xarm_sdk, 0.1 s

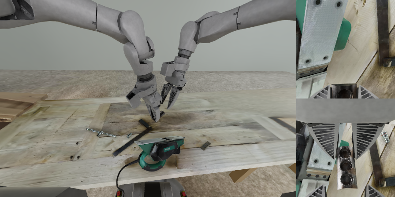R 326 -63 294, -18 26 -95, 82 57 0, 47. L 287 -7 237, 14 -20 -97, 82 57 0, 30. Base. Camera -118 27 611, 84 0 -54, 1 -100 1
right.set_servo_cartesian([326.0, -63.1, 293.9, 179.9, -18.8, 124.9])
right.set_gripper_position(332)
left.set_servo_cartesian([287.3, -7.4, 236.9, -179.9, 14.1, 124.9])
left.set_gripper_position(210)
base.move(0.0, 0.0, 0.0)

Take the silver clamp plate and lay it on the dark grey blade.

right.set_servo_cartesian([326.2, -61.5, 292.2, 179.6, -18.8, 125.0])
right.set_gripper_position(343)
left.set_servo_cartesian([287.3, -7.4, 236.9, -179.9, 14.1, 125.0])
left.set_gripper_position(130)
